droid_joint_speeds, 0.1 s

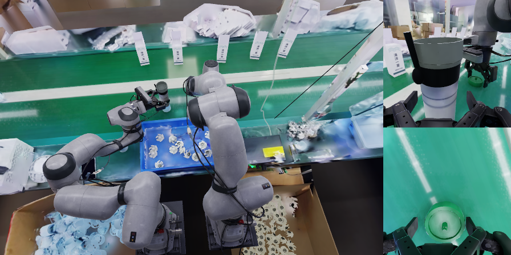R joints 13 45 -14 -99 15 141 -75, 656 -169 10, -2 0 -100, 91 -41 -2, 89. L joints -101 -87 110 -124 -8 169 108, 661 93 133, 53 -81 -25, -84 -55 1, 89. Camera -140 -3 1189, 48 -3 -88, -10 -100 -2

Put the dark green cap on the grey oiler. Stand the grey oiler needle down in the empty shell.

[0.00, 0.00, 0.00, -0.01, 0.00, 0.00, 0.00, 0.00, -0.02, 0.03, 0.00, 0.01, -0.09, 0.00, 0.07, 0.00]
